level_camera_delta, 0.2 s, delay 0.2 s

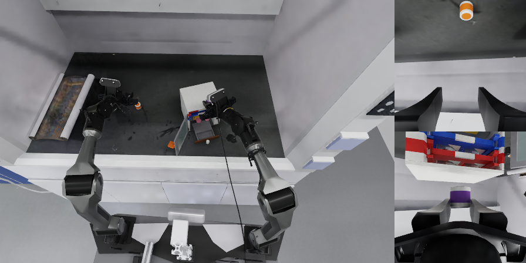R 54 704 559, -48 42 77, -84 2 -54, 29. L -311 738 627, 16 53 83, -98 0 18, 46. Camera 940, 1 86 51, 100 -1 0

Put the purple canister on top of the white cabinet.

R500496538497497498471 L500500500500500500501
